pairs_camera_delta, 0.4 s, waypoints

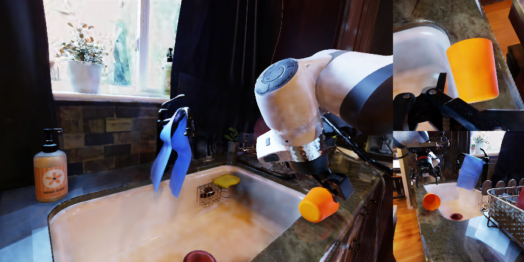R 305 143 476, 53 67 52, 44 31 -85, 88. Camera 516, 8 -98 -18

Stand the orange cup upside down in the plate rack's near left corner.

position x=+0 y=+57 z=+21 rotation rx=+3.6 ry=-3.6 rz=-19.7
